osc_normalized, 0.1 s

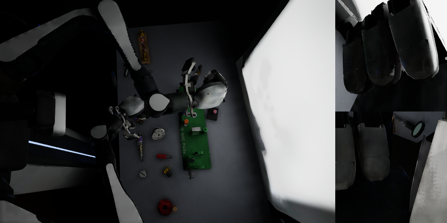R 254 99 59, -13 12 -98, -63 -78 -1, 44, tips 33 106 70, 35 37 77, 22 72 5, 35 72 -11, 50 70 -24. L 521 164 253, 11 49 -86, 97 -22 0, 34, tips 36 -102 73, 37 -41 74, 19 -71 12, 34 -70 -2, 41 -78 -26. Camera 358 -130 866, 3 29 -96, 99 -11 0

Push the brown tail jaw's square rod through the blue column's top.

[-0.005, 0.003, -0.029, 0.000, 0.000, 0.000, 0.15, 0.000, 0.000, 0.000, 0.000, 0.000, 0.000, 0.000, 0.000, 0.000, 0.000, 0.000, 0.000, 0.000, 0.000, 0.000, 0.000, 0.000, 0.000, 0.000, 0.000, 0.000, 0.16, 0.000, 0.000, 0.000, 0.000, 0.000, 0.000, 0.000, 0.000, 0.000, 0.000, 0.000, 0.000, 0.000, 0.000, 0.000]
